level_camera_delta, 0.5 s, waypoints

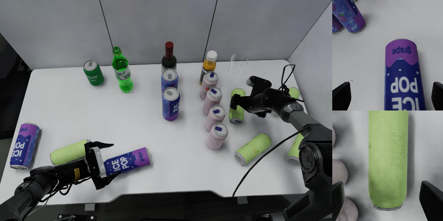R 287 777 418, -12 92 38, 95 22 -22, 80. L -178 753 209, 66 62 43, 31 29 -91, 87. Camera 870, 0 89 46, 100 0 0

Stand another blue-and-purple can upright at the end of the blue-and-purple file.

R500500500500500500501 L494519492493496503501
